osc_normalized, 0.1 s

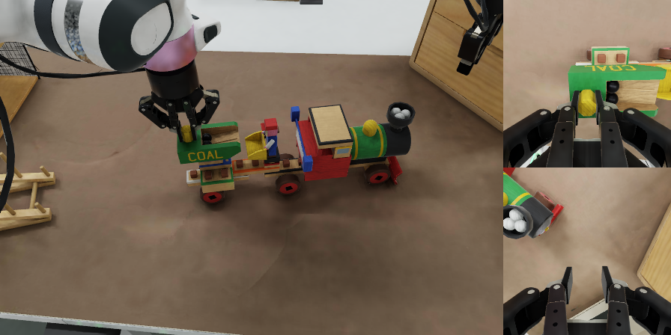R 599 -318 252, 0 0 -100, 80 -60 1, 37. L 461 178 185, 0 0 -100, 19 -98 0, 21. Camera -7 -2 703, 61 9 -79, 9 -100 -4

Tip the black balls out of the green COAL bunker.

[0.000, 0.000, 0.000, 0.000, 0.000, 0.000, 0.16, 0.001, -0.013, 0.005, 0.034, 0.004, 0.000, 0.99]
